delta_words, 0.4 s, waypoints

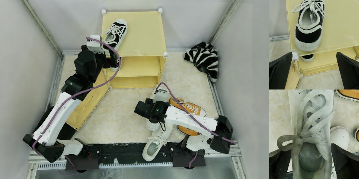R 116 846 302, 19 79 58, 96 -3 -27, 76. L -134 571 497, 21 14 97, 97 -10 -20, 85. Camera 996, 0 88 47, 100 0 0

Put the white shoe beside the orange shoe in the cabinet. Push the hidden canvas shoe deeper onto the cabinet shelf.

R left 24 down 10 away 2 tipaway 7 ccw 10 close 41 L left 5 away 15 tipnear 5 cw 6 tipleft 5 open 1
